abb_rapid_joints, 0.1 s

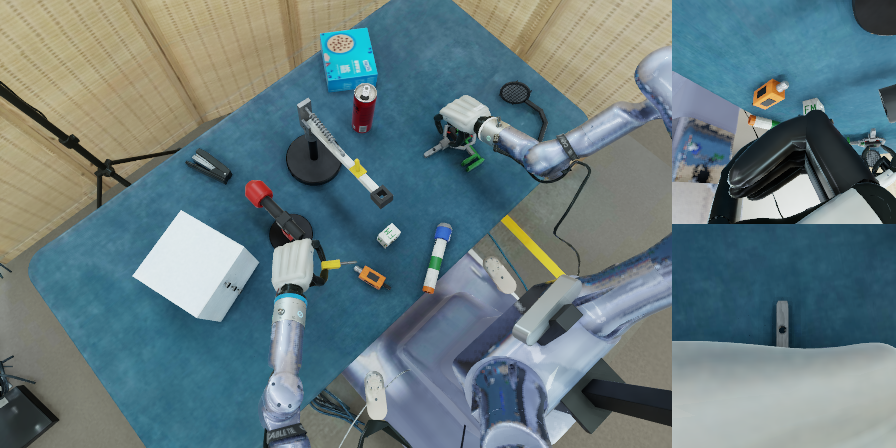R joints 48 -80 12 -97 -11 64 -50, 440 -290 46, 6 39 -92, 99 -15 0, 33, tips -23 93 114, -43 118 139, -31 76 72, -48 78 65, -63 79 55. L joints -13 -82 -60 -93 47 -17 51, 373 180 129, -35 -61 -71, 87 -50 -1, 15, tips 8 96 109, 30 110 137, 29 79 84, 44 75 72, 59 76 62. Camera 242 261 920, 22 -19 -96, -65 -76 0
T_ROB_R: MoveAbsJ [47.9,-79.9,11.6,-96.6,-10.9,63.9,-50.2], vmax, fine, tool0;
T_ROB_R: g_MoveTo 32.8;
T_ROB_R: Set_thumb [-23.3,93.3,114.1];
T_ROB_R: Set_index [-42.6,117.9,139.0];
T_ROB_R: Set_middle [-30.5,76.3,72.2];
T_ROB_R: Set_ring [-47.6,78.1,65.2];
T_ROB_R: Set_little [-62.7,79.4,54.7];
T_ROB_L: MoveAbsJ [-13.1,-81.6,-60.0,-93.0,47.1,-16.8,50.6], vmax, fine, tool0;
T_ROB_L: g_MoveTo 15.0;
T_ROB_L: Set_thumb [8.1,96.3,109.1];
T_ROB_L: Set_index [30.0,109.5,136.6];
T_ROB_L: Set_middle [28.5,79.2,83.7];
T_ROB_L: Set_ring [43.7,74.6,72.3];
T_ROB_L: Set_little [58.9,76.4,61.9];

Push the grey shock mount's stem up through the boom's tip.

T_ROB_R: g_MoveTo 40.2;
T_ROB_R: Set_thumb [-23.2,93.4,113.8];
T_ROB_R: Set_index [-42.6,117.1,138.8];
T_ROB_L: MoveAbsJ [-11.6,-83.0,-62.2,-91.9,47.0,-19.5,52.1], vmax, fine, tool0;
T_ROB_L: g_MoveTo 0.0;
T_ROB_L: Set_thumb [8.2,96.3,109.2];
T_ROB_L: Set_index [30.0,109.4,136.5];
